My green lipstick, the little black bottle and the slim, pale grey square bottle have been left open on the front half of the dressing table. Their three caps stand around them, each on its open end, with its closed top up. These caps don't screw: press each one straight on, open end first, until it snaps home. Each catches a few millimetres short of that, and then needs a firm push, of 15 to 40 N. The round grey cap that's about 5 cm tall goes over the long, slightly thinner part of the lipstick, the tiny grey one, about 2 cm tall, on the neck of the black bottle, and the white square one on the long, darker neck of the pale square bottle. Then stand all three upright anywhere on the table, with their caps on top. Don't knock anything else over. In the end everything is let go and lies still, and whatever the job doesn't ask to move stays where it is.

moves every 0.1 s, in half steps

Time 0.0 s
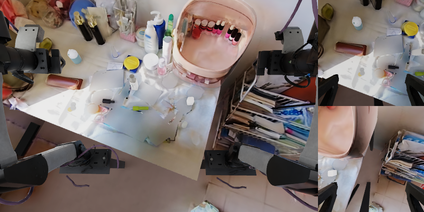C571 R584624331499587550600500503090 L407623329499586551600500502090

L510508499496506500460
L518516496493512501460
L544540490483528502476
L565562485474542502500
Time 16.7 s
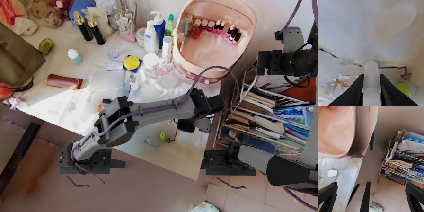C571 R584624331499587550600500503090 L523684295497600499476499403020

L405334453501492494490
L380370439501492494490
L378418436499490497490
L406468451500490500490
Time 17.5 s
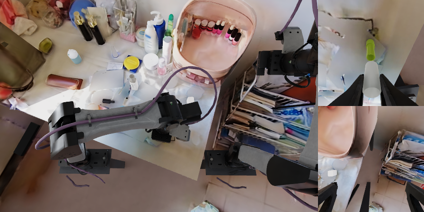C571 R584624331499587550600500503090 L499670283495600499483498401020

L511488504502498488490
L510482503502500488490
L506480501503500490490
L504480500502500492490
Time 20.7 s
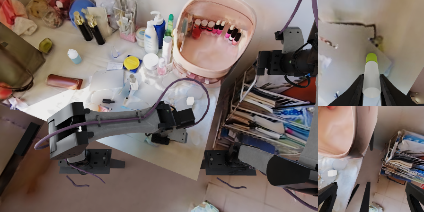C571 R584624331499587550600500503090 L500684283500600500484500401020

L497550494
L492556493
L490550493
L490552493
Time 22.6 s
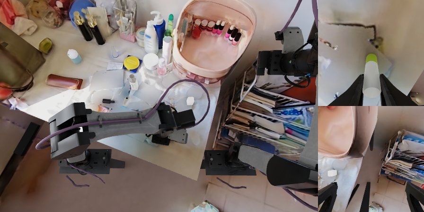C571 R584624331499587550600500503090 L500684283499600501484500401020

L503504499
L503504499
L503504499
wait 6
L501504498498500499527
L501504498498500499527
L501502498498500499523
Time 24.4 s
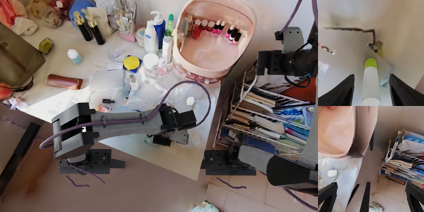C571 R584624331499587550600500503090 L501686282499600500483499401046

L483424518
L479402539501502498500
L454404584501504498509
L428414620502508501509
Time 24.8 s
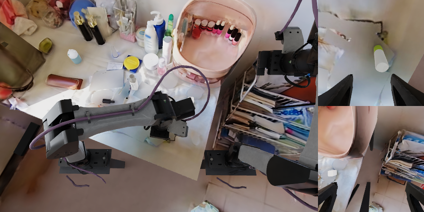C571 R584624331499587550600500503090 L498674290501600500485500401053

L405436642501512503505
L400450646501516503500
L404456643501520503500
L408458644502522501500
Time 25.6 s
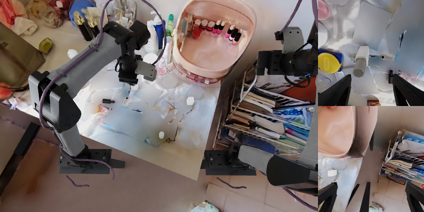C571 R584624331499587550600500503090 L469661338502600502485503401055

L460516553494518506500
L478528524494516506500
L491528504494512506500
L497524501495508504500
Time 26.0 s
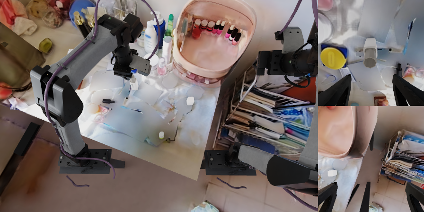C571 R584624331499587550600500503090 L465662342501600501481501402055

L498520504498506504500
L499518506498504504500
L499516506
L501514507
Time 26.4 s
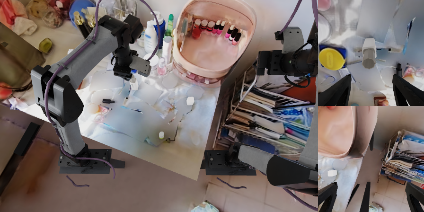C571 R584624331499587550600500503090 L465663342501600500480500402055

L499514506
L499510506
L498504504
hold
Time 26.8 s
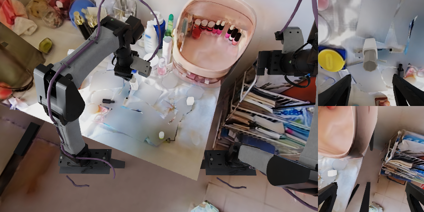C571 R584624331499587550600500503090 L465664343500600500479500402055

hold
hold
L504514502500498500500
L505530503501496498500
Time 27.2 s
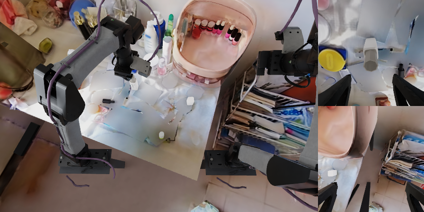C571 R584624331499587550600500503090 L465665343500600500479500402055

L510564503501488498500
L513590505501484498500
L515586506501484498500
L516576509504486497500
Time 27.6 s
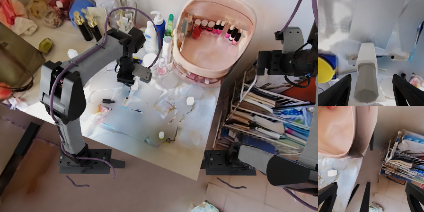C571 R584624331499587550600500503090 L464678342498600498483497401055

L516552509505490496500
L514534508506492497500
L511516508505494496500
L511508506
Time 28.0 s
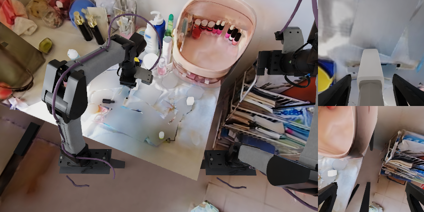C571 R584624331499587550600500503090 L465683343500600500485500401055

L506506501
L505506496
L505506496
L503504495
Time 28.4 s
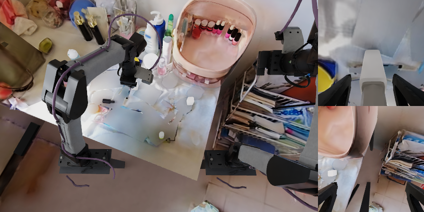C571 R584624331499587550600500503090 L466683344500600501486501401055

L503504495
L503502495
L505502496
L504502497
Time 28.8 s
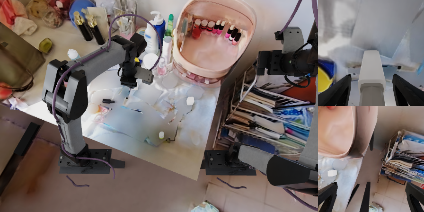C571 R584624331499587550600500503090 L466684343500600500487500401055

hold
hold
hold
L501500498500500500460
L500500500500502500460
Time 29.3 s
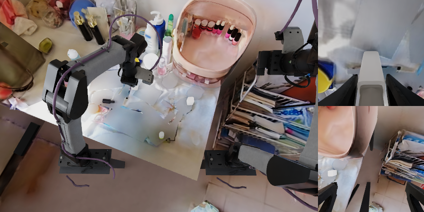C571 R584624331499587550600500503090 L466684343500600500487500401037

L500498500500500500463
L500498500500500500471
L500500500500500500471
L500500500500500500471
L500480500
L500460500
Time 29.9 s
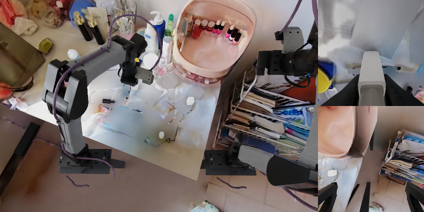C571 R584624331499587550600500503090 L466684343500600500487500401029

L514442487
L529426477
L566442442
L593458412
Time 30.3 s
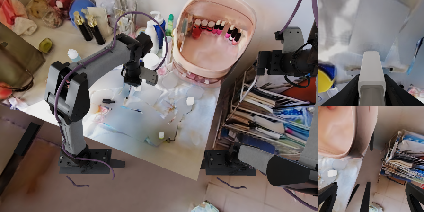C571 R584624331499587550600500503090 L473679338499600498485498401029

L615468389
L623470383504492497490
L622472384505488496490
L621474391506484494490
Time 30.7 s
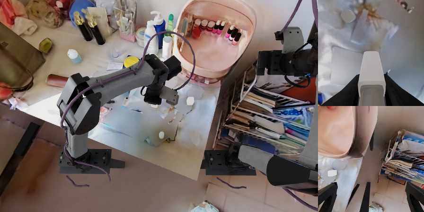C571 R584624331499587550600500503090 L494679317498600498481498402029

L623476396506484494490
L628484399503484495490
L612496411501486498490
L596502420500486500490
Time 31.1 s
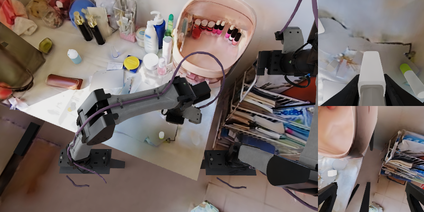C571 R584624331499587550600500503090 L515679299500600499481500402029

L556510451502486501490
L531516476502488501490
L511518497502490501490
L506520510503492499490
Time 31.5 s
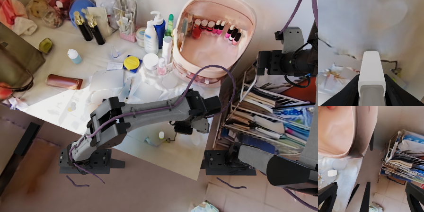C571 R584624331499587550600500503090 L521683292498600499484498401029

L505512512504494497490
L503504511504496497490
L503502511
L500502512
L500502512
L500502512
L500502509
L500502509
L500502509
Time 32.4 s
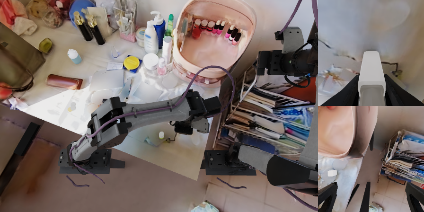C571 R584624331499587550600500503090 L521684292499600499485498401029

L500502509
L500502509
L501502507
L501502507
L501502507
L501502507
L501502507
L501502507
L501502507
L501502507
L501502507
L501502507501498498527
L501502507501498498527
L501500507501498498524
L501492503
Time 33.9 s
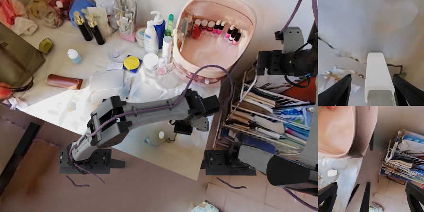C571 R584624331499587550600500503090 L521685294500600500487500401055

L502492496
L501492494
L501492494
L502492496
L501492498
L497474496
L491460495498500504500
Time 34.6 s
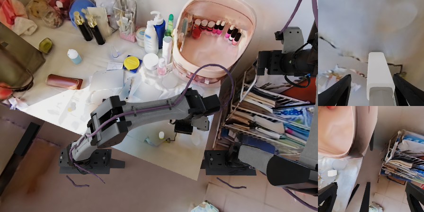C571 R584624331499587550600500503090 L521684294500600500487500401055

R493508496498494499465 L487426495
R485518494496486500465 L483396493497500505500
R465542485489468499481 L489388494498500504489
R444562477483450498500 L491394495499500502489
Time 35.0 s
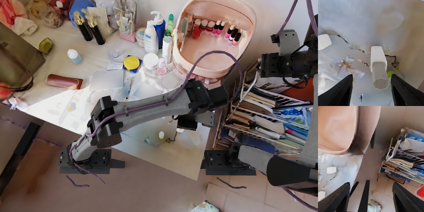C571 R582628330496589546600500509056 L524667295504600501487502401048

R426576469480434496500 L462432500498500508494
R418582467481426494500 L434470505496500516500
R416584466481422492500 L383496518496500525500
R416584470482420490500 L352484538498500520500
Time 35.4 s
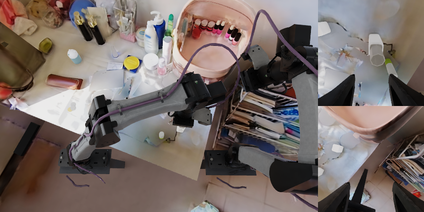C571 R570642325485594530590500543056 L514664296495600498489498401045

R418582478483420489500 L330470553504502514500
R417586485484422487500 L331464560507504508500
R420592493484422484500 L335476561508508507500
R422594496485424481500 L340492559506510510500
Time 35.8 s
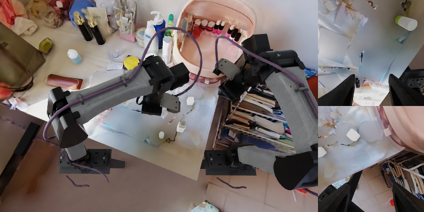C571 R556655322482597514566501575056 L485660305487599498493497400045

R425592505489424478500 L340508559505510512500
R425592509490424476500 L340516559506512515500
R425592512493426476500 L349540559509512516500
R429592514494426474500 L357562561511512517500
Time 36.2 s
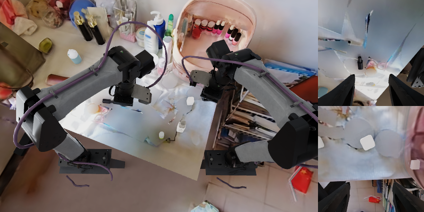C571 R542669323490599502532501595056 L459664314478598498496497400045

R441582511496436477500 L370584559512512520500
R452572508500444479500 L379596559511512522500
R473554508502462488500 L399590552510512519500
R488544505502476492500 L414580544508512518500
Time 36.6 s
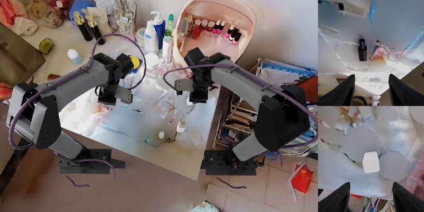C571 R534680325497600501507499600056 L439678320467594499496497400045

R500532500499488493500 L448566533507512513500
R507524492497492494500 L472558521504510509500
R507516488494494494500 L489538512503510504500
R506514485494496494500 L493522508503508504500
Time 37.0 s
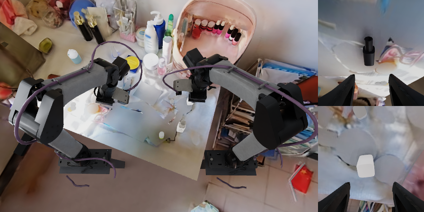C571 R534682327497600503504497600056 L434686323464593502494500400045

R507514483492496493500 L494512503
R508514481492496493500 L492510498
R508512481491496495500 L492510493
R506508485493498496500 L490510493496504503500
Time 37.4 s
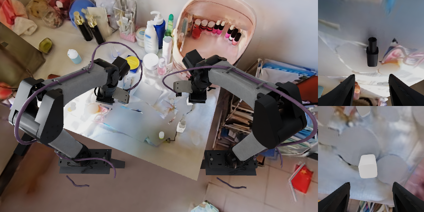C571 R534683326499600502503498600056 L434686323463593504492501400045

R503502490 L492508493
R501500494 L495506497
R500500496
hold
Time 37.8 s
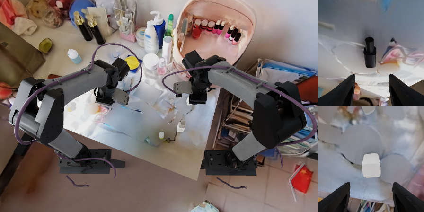C571 R535683325500600500502500600056 L434687323463593504491500400045

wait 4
R493512501500494500500
R486524501500488500500
R483542502500486500500
R484556505502486501500
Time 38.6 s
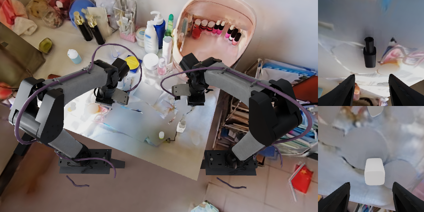C571 R533688324501600498498502600056 L433687323463593503491500400045

R489548508505490503500
R491536513507494504500
R491516516509496505500
R490506518507498504500
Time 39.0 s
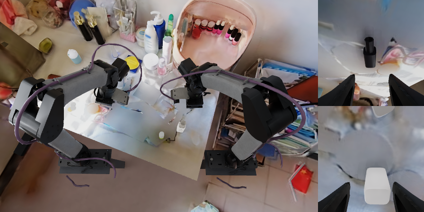C571 R533693324501600498495502600056 L433687323463593503491500400045

R493502512505498503500
R495500509
R495500509
R498500508
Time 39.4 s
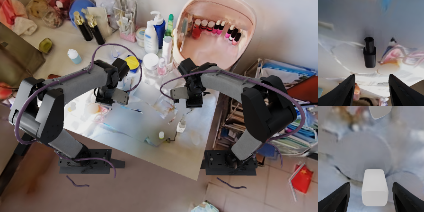C571 R532693324501600499495501600056 L433687323463593503491500400045

R496500507
R500500504
R501500503
hold
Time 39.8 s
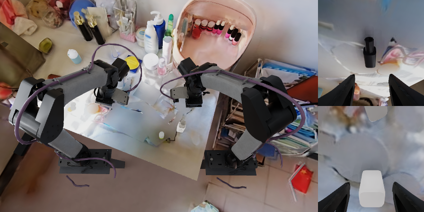C571 R532693325500600500494500600056 L433687323463593503491500400045

hold
hold
R503500499500500500460
R501500498500500500460
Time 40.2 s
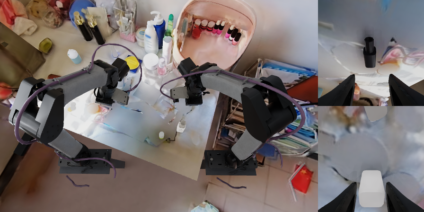C571 R532694325500600500494500600032 L433687323463593503491500400045

R501500498500500500462
R500498500500500500474
R500498500500502500474
R500498500500502500474
R502478496498500499490
R505458491496500498490
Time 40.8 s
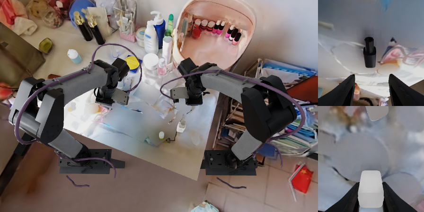C571 R532693324501600499494501600027 L433687323463593503491500400045

R500414466495502497490
R491372445496506498490
R475342420500510500490
R468334400500516500490
